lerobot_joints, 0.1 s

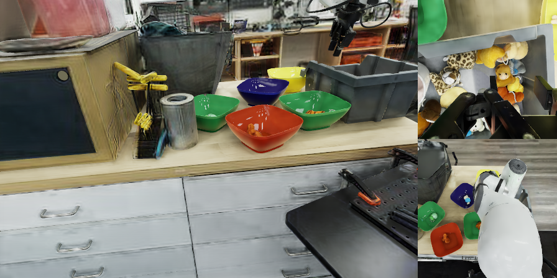R joints -3 14 -23 -118 20 145 74, 590 -254 213, 27 3 -96, 88 -42 23, 48. Camera -97 576 402, 81 -33 -49, -42 -91 -7
{"j1.pos": -3.1, "j2.pos": 14.0, "j3.pos": -22.6, "j4.pos": -118.3, "j5.pos": 19.9, "j6.pos": 144.6, "j7.pos": 74.2, "grip.pos": 55}

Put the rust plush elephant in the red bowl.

{"j1.pos": -3.8, "j2.pos": 14.1, "j3.pos": -25.2, "j4.pos": -119.1, "j5.pos": 17.6, "j6.pos": 145.9, "j7.pos": 77.6, "grip.pos": 55}
